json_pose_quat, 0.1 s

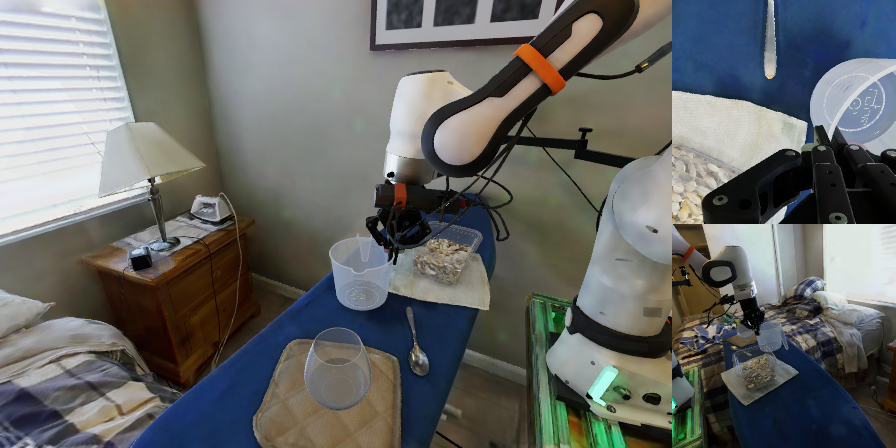R 378 26 100, 9 -1 -100, 92 40 8, 6. Camera 212 596 438, 42 -81 -41, -89 -46 0
{"arm": {"position": [0.378, 0.026, 0.100], "rotation": [0.039, 0.549, 0.835, 0.020], "gripper": 0.006}}

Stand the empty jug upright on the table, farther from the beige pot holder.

{"arm": {"position": [0.371, 0.009, 0.133], "rotation": [0.033, 0.553, 0.833, 0.015], "gripper": 0.000}}
